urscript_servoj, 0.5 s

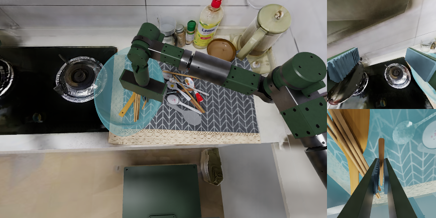R joints -1 107 1 -51 89 91 91, 464 59 51, 0 -1 -100, -39 -92 1, 7. L joints -5 58 -50 -134 -51 125 -47, 458 377 419, 93 2 -36, -10 -95 -31, 86. Camera 226 19 682, 29 -4 -96, -3 -100 3
servoj([-0.0089, 1.8705, 0.0126, -0.8838, 1.5527, 1.5869, 1.5849]) # right
rq_move(233) # right
servoj([-0.0954, 1.0106, -0.8707, -2.3433, -0.8906, 2.1764, -0.8211]) # left
rq_move(0) # left

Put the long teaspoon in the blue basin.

servoj([-0.0315, 1.8728, 0.0005, -0.8813, 1.5412, 1.5653, 1.5861]) # right
rq_move(187) # right
